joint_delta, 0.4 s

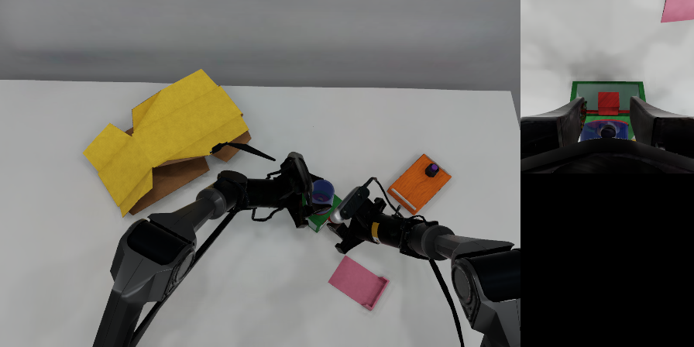R joints 6 124 -51 -69 -26 36, 387 -135 49, 41 48 -77, -76 65 0, 43. L joints -29 145 -93 85 -41 -53, 429 -89 92, 20 -85 -48, 97 23 0, 55. Camera 37 43 1065, 41 0 -91, 2 -100 1

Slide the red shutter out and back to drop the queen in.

R506523489537498469499 L500500500500500500459
